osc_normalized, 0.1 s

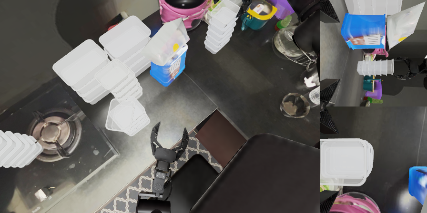R 487 -571 222, 1 0 -100, 99 14 1, 99. L 304 -126 74, 57 -82 0, -82 -57 1, 98. Camera 181 51 891, 24 -21 -95, -66 -75 0

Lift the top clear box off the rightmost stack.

[0.000, -0.003, -0.010, -0.002, 0.009, -0.008, -0.85, 0.000, 0.000, 0.000, 0.000, 0.000, 0.000, -0.91]
